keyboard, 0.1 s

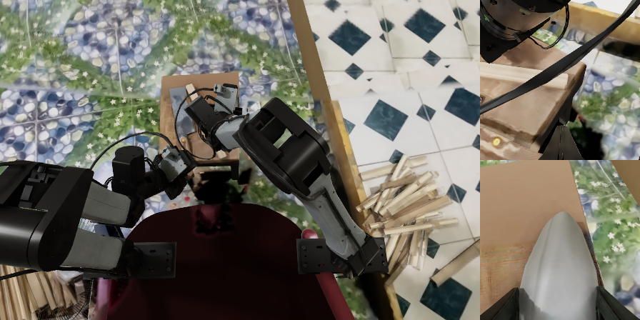R -30 811 371, 12 71 69, 99 -2 -15, 51. L -120 736 176, 66 58 47, 59 -1 -81, 0. Camera 827, 1 97 25, 100 -1 0

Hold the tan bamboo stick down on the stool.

R> a2 r12 q1 x3
